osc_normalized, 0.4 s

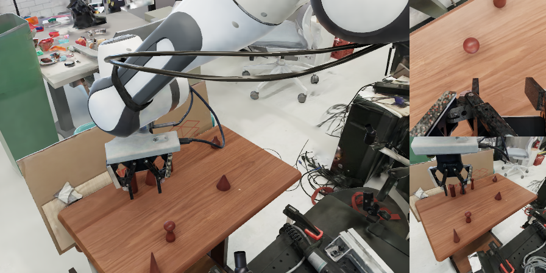R 552 178 126, -14 4 -99, 40 92 -2, 59. Camera 25 443 713, 61 -51 -60, -64 -77 0

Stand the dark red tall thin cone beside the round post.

[-0.271, 0.165, -0.060, 0.030, 0.058, 0.194, -0.33]
